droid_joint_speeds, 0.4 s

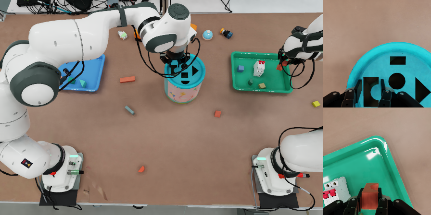R joints -7 8 -5 -137 -1 152 14, 518 -640 111, 10 -5 -99, -43 -90 1, 29. L joints -32 33 -28 -85 22 117 -65, 440 -37 213, 10 -1 -100, -2 -100 1, 38. Camera -98 3 1024, 36 2 -93, 1 -100 -2

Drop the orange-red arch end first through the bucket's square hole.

[0.12, -0.26, 0.10, -0.07, -0.05, -0.20, 0.14, 1.00, -0.02, -0.01, 0.01, 0.01, 0.02, -0.03, -0.01, 0.58]
